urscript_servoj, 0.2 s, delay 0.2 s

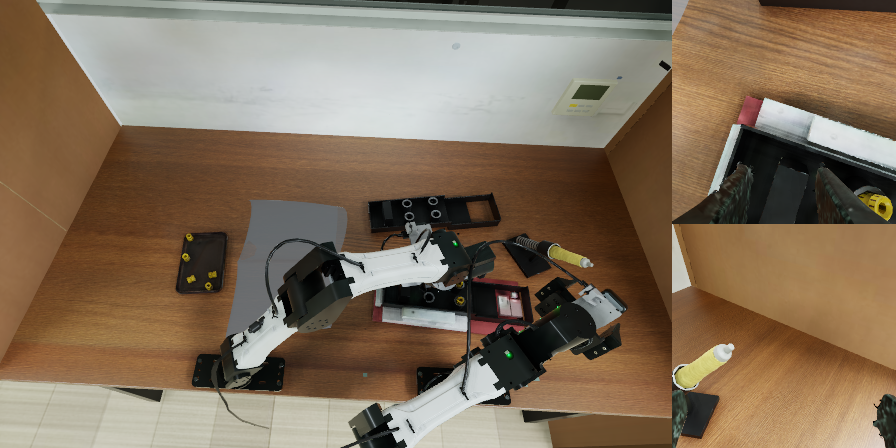R joints -60 12 23 -23 -2 -1, 120 -441 252, 52 -83 -21, -85 -53 2, 93. L joints -69 127 111 -73 -32 -81, 244 -125 127, 50 17 -85, 24 -97 -5, 34. Camera -145 38 925, 52 1 -85, 5 -100 2
servoj([-1.0486, 0.2129, 0.3987, -0.4039, -0.0327, -0.0168]) # right
rq_move(2) # right
servoj([-1.2015, 2.2183, 1.9411, -1.2689, -0.5547, -1.4118]) # left
rq_move(163) # left

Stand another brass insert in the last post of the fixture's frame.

servoj([-1.0686, 0.1955, 0.3721, -0.3970, -0.0190, 0.0000]) # right
rq_move(1) # right
servoj([-0.9890, 1.8903, 1.4281, -1.1481, -0.4533, -1.5696]) # left
